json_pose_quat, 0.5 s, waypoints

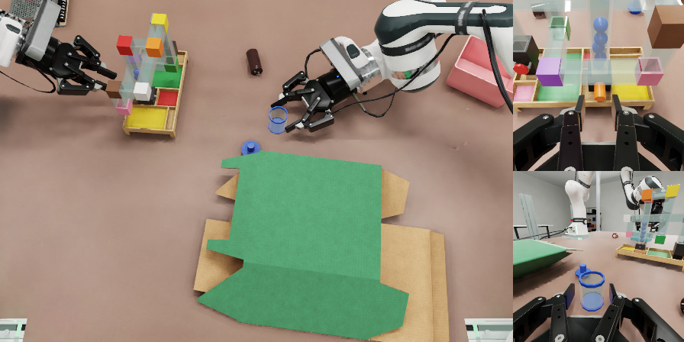R 494 -72 31, -45 87 -22, 89 46 0, 61. L 551 302 88, -7 -79 -61, -100 9 0, 32. Camera 20 -6 834, 40 -1 -92, -1 -100 1
{"right": {"position": [0.494, -0.072, 0.031], "rotation": [0.533, -0.408, -0.667, -0.323], "gripper": 0.061}, "left": {"position": [0.551, 0.302, 0.088], "rotation": [0.325, 0.605, -0.664, 0.297], "gripper": 0.032}}

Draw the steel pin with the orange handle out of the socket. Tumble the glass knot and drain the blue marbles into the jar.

{"right": {"position": [0.502, -0.073, 0.088], "rotation": [0.526, -0.419, -0.665, -0.324], "gripper": 0.062}, "left": {"position": [0.551, 0.302, 0.087]}}
